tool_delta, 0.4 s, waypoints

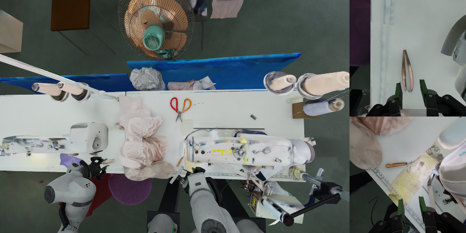R 18 740 -250, -14 98 13, 51 -4 86, 31. L -523 861 -250, 8 99 9, -30 -6 95, 36. Camera 902, -10 99 5, 100 10 0

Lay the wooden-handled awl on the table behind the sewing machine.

R500500500500499454501 L500500500500500500499
